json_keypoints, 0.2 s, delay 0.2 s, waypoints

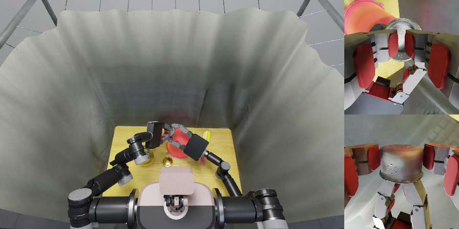R 517 26 286, 60 80 -1, -63 46 -63, 62. L 497 41 313, 52 -36 -78, 79 -14 59, 21. Camera -108 10 1445, 55 0 -84, 0 -100 0
{"right": {"points": [445.9, -70.0, 287.2, 543.1, 7.6, 312.4, 491.7, 45.3, 260.5]}, "left": {"points": [435.1, 84.4, 406.2, 513.1, 37.8, 325.3, 480.8, 43.6, 301.1]}}

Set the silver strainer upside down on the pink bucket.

{"right": {"points": [445.8, -69.7, 306.8, 542.0, 8.7, 331.8, 491.8, 45.2, 280.6]}, "left": {"points": [426.3, 91.1, 441.6, 535.7, 38.2, 384.8, 440.6, 54.9, 313.2]}}
